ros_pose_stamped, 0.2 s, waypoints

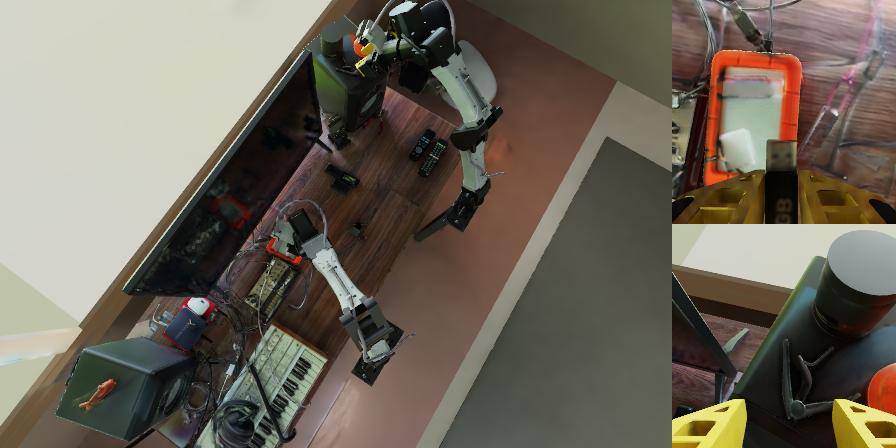R 523 -362 370, 76 18 -62, 25 -97 3, 41. L 436 158 109, 46 8 -89, 19 -98 1, 14. Camera 221 236 1251, 11 -17 -98, -83 -55 0
right_pose: {position: {x: 0.5228, y: -0.3620, z: 0.3702}, orientation: {x: -0.893, y: -0.119, z: -0.432, w: 0.041}}
right_gripper: {position: 0.0413}
left_pose: {position: {x: 0.4361, y: 0.1580, z: 0.1093}, orientation: {x: -0.967, y: -0.096, z: -0.237, w: 0.018}}
left_gripper: {position: 0.0142}

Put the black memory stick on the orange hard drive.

right_pose: {position: {x: 0.5229, y: -0.3618, z: 0.3702}, orientation: {x: -0.893, y: -0.119, z: -0.432, w: 0.041}}
right_gripper: {position: 0.0417}
left_pose: {position: {x: 0.4435, y: 0.1684, z: 0.0670}, orientation: {x: -0.976, y: -0.064, z: -0.209, w: 0.019}}
left_gripper: {position: 0.0000}
